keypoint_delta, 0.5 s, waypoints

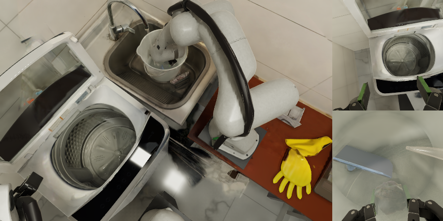R 8 1216 689, -5 100 -3, -66 -1 75, 49. L -353 532 -52, -41 87 28, 61 3 79, 87. Camera 1052, 0 96 28, 100 0 0

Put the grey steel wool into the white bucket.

R501503501515499481481499519 L500500500503500504497500496
